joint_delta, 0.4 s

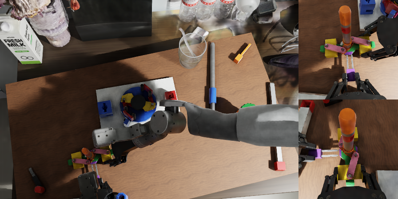R joints 63 25 -103 -84 49 17 22, 348 108 85, -2 71 -70, 100 2 -1, 45. L joints -23 55 93 -132 -67 -7 80, 269 149 98, 71 1 -70, 0 -100 -1, 18. Camera 169 19 1042, 31 -7 -95, -23 -97 0

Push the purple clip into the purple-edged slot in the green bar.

R500500500500500500500488 L527496462506495515494485
